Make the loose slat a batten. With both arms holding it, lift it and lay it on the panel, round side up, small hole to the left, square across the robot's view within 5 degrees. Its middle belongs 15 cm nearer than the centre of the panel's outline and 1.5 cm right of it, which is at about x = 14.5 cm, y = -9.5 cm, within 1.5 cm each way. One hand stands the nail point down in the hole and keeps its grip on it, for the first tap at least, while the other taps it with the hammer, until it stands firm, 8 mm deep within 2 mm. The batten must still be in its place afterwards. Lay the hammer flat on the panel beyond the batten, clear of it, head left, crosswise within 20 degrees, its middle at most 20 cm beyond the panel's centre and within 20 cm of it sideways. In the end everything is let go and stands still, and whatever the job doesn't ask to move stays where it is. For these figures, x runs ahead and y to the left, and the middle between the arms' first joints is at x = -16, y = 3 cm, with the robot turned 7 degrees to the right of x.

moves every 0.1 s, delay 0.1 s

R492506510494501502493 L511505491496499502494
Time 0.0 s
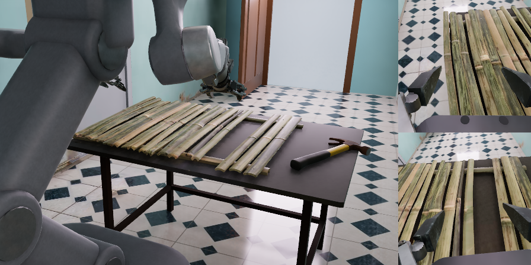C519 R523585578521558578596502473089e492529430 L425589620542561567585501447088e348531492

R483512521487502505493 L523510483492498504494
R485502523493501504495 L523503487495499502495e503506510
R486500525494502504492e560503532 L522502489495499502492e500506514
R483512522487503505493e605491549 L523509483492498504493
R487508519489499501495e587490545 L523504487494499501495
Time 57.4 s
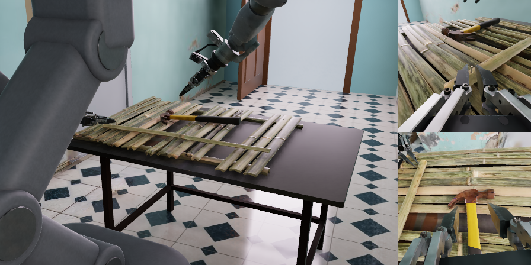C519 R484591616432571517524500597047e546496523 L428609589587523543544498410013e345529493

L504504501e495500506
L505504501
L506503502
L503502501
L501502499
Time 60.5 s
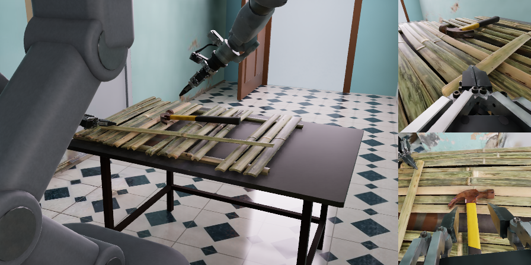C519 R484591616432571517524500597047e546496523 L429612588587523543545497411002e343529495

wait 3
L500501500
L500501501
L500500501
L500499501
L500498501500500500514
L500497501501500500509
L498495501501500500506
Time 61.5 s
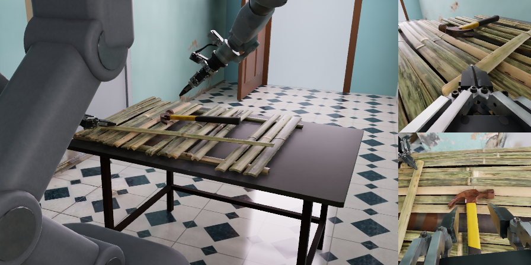C519 R484591616432571517524500597047e546496523 L429612587587524542544497410007e342529495

L497490502
L493487501
L490485500
L484483497502500499507
L483481496502500499507
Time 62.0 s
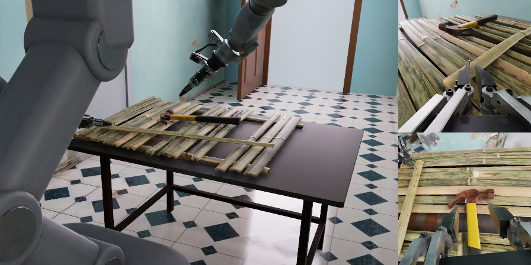C519 R484591616432571517524500597047e546496523 L425610584587525542544496410011e339526493

L484483496502500499505
L489484498502500498507
L491486499502499499506
L493487500502499499505e501496490
L494488501e504498491
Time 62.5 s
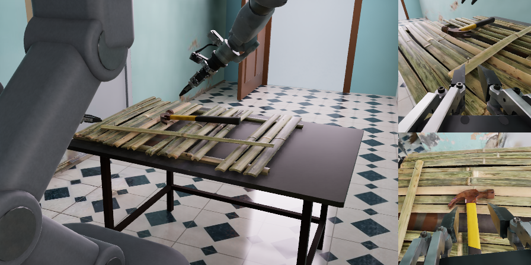C519 R484591616432571517524500597047e546496523 L418606581587525542544496410020e334521489

L495489503
L496489503
L497490502
L496490502
L498490503
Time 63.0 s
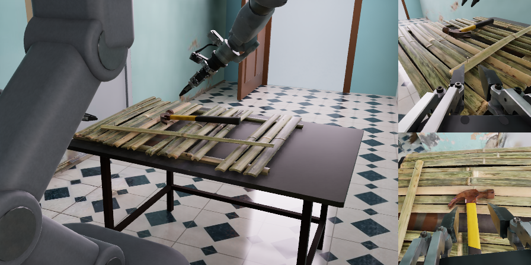C519 R484591616432571517524500597047e546496523 L414604579587525542545496411022e334519486

L500491504e506502496
L502492505e507504497
L502494506
L502494506
L502494505
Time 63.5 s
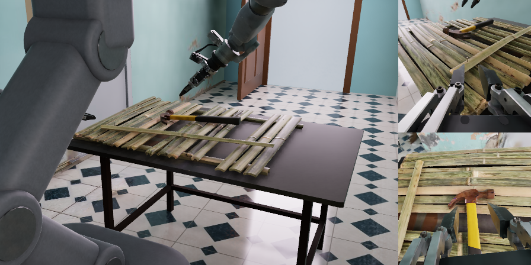C519 R484591616432571517524500597047e546496523 L413603579587525542545496411022e335519485

L502495504
L501497503
L501498502
hold
hold
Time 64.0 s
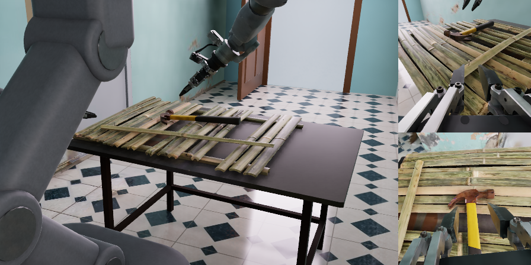C519 R484591616432571517524500597047e546496522 L414602580587524543545497411022e335519485

hold
R505503486
R510506472500501500500
R512509467499502500500
R511510465
R510509464499501500500
R511509466
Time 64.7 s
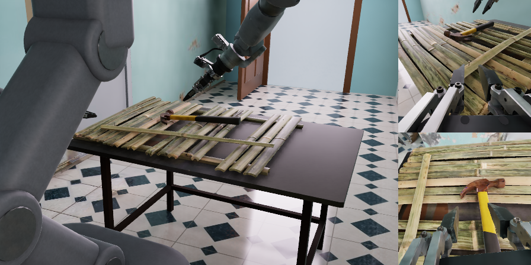C519 R489593604432571519526500597047e552495512 L414602580587524543545497411022e336519485

R510509466500502500500
R510509465
R510510465
R510509466499501500500
R510509465499502500500e507499469
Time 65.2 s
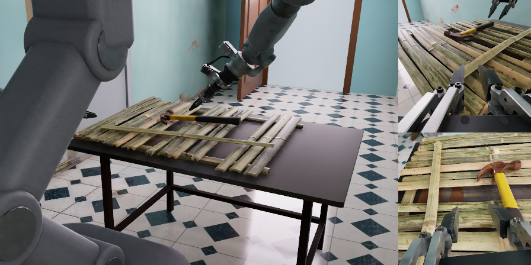C519 R494597588432571521529499596047e558493498 L414602580587524543545497411022e336519485

R511509465e506499470
R510508467500502500500
R511507468
R510508467499501500500
R509511468499502500500
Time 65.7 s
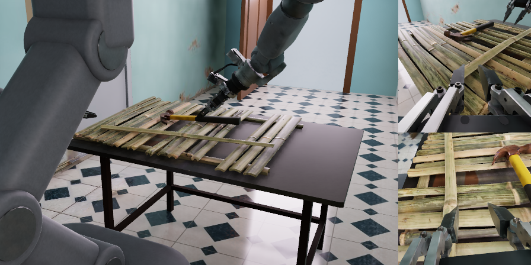C519 R500600574433571523531499595047e561492486 L414602580587524543545497411022e336519485

R508512470
R507513471
R505509480
R503511489
R501513495
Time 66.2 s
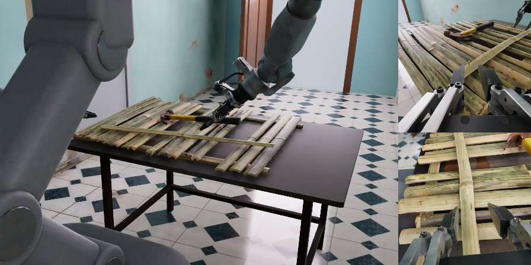C519 R504606562433571524533500594047e562490478 L414602580587524543545497411022e336519485

R501514497
R500511497
R501509497500501500500
R500508497
R500509497
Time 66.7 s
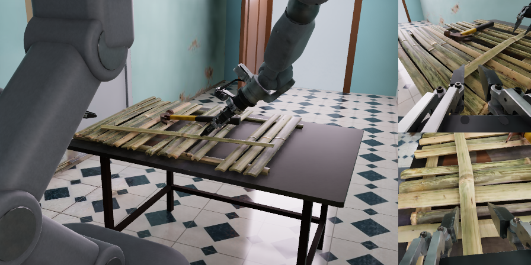C519 R504610561433570524534499594047e561492479 L414602580587524543545497411022e336519485

R499509498
R500508498
R500505497
R500503498
R500502498
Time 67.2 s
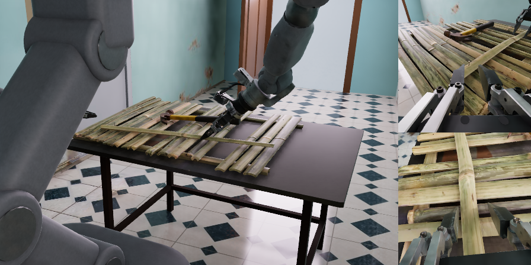C519 R504613561433570524534500594047e560494480 L414602580587524543545497411022e336519485

R500502498
R500502498
R500501498
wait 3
R498500496
R497500493
R497500492
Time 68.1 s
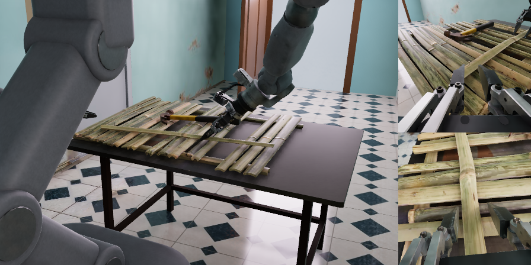C519 R504613560433571524534499594047e560494480 L414602580587524543545497411022e336519485

R498500493
R498500494
R498500494
R498500495
R499500495
